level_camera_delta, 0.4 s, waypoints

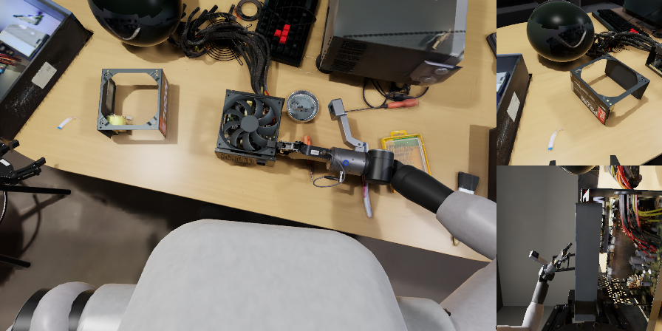R 58 750 192, -98 1 18, 1 100 0, 25. L -491 694 160, 44 59 68, 84 -2 -54, 70. Camera 834, 0 98 19, 100 0 0

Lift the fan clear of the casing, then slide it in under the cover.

R605388446500500500475
